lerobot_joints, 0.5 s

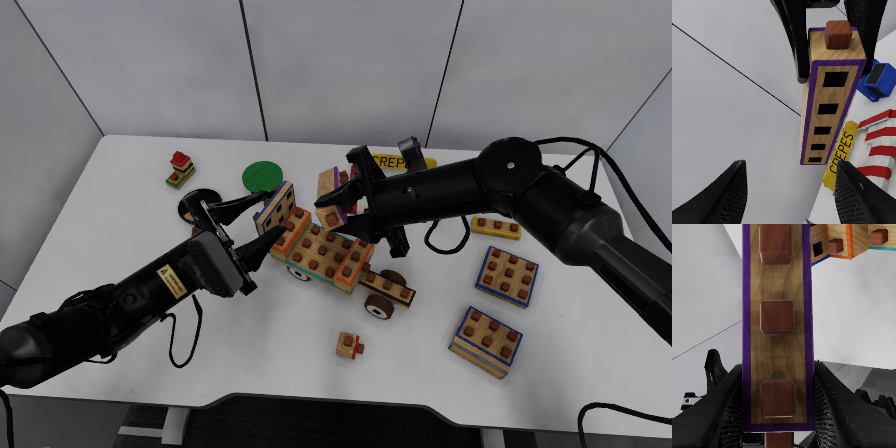R joints 27 96 -79 57 52 30, 323 18 274, 15 82 -55, -44 -44 -78, 31. L joints -19 76 -26 33 -48 31, 319 104 265, 73 -68 -4, -45 -43 -79, 46. Camera 20 -8 695, 56 4 -83, 7 -100 0
{"right_j1.pos": 26.8, "right_j2.pos": 96.4, "right_j3.pos": -78.6, "right_j4.pos": 56.8, "right_j5.pos": 51.9, "right_j6.pos": 30.3, "right_grip.pos": 32, "left_j1.pos": -19.3, "left_j2.pos": 75.8, "left_j3.pos": -26.5, "left_j4.pos": 32.8, "left_j5.pos": -48.1, "left_j6.pos": 31.2, "left_grip.pos": 47}

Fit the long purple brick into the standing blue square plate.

{"right_j1.pos": 29.2, "right_j2.pos": 95.7, "right_j3.pos": -76.3, "right_j4.pos": 62.3, "right_j5.pos": 49.8, "right_j6.pos": 27.8, "right_grip.pos": 0, "left_j1.pos": -20.0, "left_j2.pos": 83.3, "left_j3.pos": -28.1, "left_j4.pos": 33.4, "left_j5.pos": -55.4, "left_j6.pos": 35.8, "left_grip.pos": 48}
